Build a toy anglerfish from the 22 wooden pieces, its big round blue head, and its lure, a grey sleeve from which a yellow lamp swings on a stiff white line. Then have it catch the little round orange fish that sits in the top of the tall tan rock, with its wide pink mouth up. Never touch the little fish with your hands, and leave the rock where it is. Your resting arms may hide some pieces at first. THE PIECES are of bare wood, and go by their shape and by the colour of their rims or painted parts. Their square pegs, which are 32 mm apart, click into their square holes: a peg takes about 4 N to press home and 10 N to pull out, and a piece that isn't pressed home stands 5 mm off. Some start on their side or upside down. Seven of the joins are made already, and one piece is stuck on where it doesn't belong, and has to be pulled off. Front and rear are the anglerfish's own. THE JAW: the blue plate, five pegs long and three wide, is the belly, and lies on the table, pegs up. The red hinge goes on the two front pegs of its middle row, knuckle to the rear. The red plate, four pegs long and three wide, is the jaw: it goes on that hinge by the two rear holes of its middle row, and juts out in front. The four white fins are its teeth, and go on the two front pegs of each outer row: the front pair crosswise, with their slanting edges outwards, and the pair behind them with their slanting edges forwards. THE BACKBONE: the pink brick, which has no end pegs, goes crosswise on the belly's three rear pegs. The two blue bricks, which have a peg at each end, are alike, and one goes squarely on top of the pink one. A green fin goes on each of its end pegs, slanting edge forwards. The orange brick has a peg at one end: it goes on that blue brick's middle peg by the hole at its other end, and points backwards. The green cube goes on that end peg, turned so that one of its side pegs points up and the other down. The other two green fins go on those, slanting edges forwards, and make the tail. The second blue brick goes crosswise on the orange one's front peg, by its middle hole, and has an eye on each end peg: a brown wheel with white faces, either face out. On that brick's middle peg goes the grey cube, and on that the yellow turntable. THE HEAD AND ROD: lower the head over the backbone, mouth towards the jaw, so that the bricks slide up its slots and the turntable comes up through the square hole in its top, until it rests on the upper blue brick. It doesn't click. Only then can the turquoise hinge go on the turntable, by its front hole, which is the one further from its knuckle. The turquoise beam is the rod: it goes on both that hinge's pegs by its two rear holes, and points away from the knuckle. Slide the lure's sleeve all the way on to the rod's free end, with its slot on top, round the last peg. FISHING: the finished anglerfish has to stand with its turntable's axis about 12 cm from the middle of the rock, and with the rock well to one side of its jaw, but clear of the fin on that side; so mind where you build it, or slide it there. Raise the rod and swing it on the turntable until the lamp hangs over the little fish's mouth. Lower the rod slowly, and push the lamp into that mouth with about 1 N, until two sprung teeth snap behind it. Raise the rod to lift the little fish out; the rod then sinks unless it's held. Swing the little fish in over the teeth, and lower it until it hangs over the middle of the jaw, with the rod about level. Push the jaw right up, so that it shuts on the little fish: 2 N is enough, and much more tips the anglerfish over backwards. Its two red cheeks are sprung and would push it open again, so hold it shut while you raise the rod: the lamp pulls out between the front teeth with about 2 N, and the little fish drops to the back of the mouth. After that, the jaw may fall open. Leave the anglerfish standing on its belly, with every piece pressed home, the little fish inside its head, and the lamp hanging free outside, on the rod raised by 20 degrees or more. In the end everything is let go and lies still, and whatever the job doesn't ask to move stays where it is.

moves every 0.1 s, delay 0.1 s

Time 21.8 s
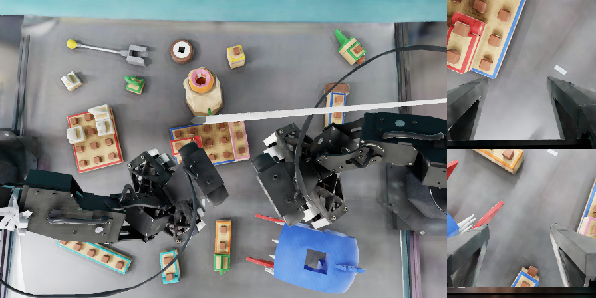C583 R520639250458585469449506586050 L483652253528592528558507418049

R476495501497492505500 L508497474505490497500
R476497501497491505500 L508497468505491496500
R472499500497488505500 L510497468506486495500
R477498502497491504500 L508497475505489496500
